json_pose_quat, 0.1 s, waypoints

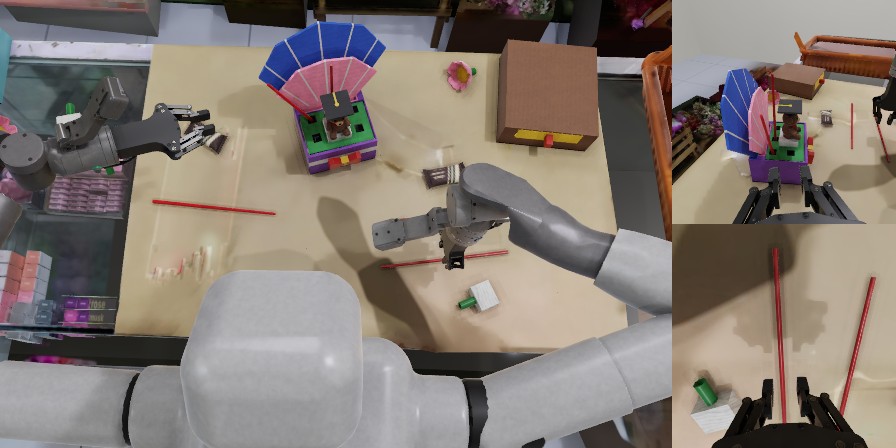R 272 -226 50, 1 0 -100, 99 13 1, 22. L 422 171 234, 37 -90 -21, -92 -39 5, 20. Camera 2 -45 1040, 31 1 -95, 2 -100 -1
{"right": {"position": [0.272, -0.226, 0.050], "rotation": [0.001, 0.659, 0.752, 0.003], "gripper": 0.022}, "left": {"position": [0.422, 0.171, 0.234], "rotation": [0.363, 0.656, -0.416, 0.514], "gripper": 0.020}}

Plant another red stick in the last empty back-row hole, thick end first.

{"right": {"position": [0.269, -0.226, 0.023], "rotation": [0.000, 0.658, 0.753, 0.000], "gripper": 0.023}, "left": {"position": [0.422, 0.170, 0.234], "rotation": [0.361, 0.657, -0.416, 0.515]}}
